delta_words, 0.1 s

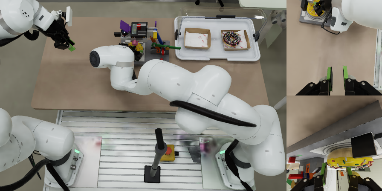R -34 994 719, 48 65 59, -78 0 63, 44. L -322 819 618, 42 91 -2, 16 -10 -98, 26. Camera 1051, 0 91 42, 100 0 0

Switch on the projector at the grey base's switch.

R left 6 up 14 near 7 tipaway 0 close 1 L right 0
